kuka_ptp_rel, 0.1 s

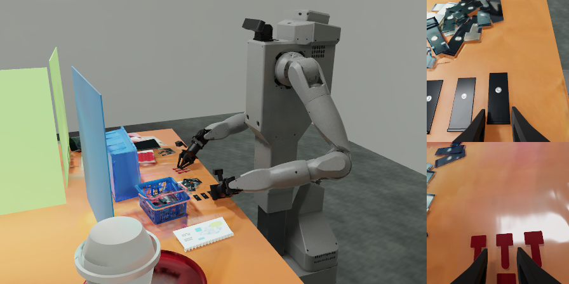R joints 21 -27 10 111 -38 -32 -5, 462 -202 24, 72 31 -62, 20 -95 -24, 28. L joints -10 40 -21 -101 1 1 57, 391 140 14, 11 -82 -56, -99 -10 -6, 25. Camera 954 1706 883, -32 -88 -34, -94 34 0

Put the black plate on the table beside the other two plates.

R: GRIP(27.2)
L: PTP_REL {A1 0.00, A2 0.15, A3 0.03, A4 -0.25, A5 0.10, A6 0.11, A7 0.18}
L: GRIP(36.3)
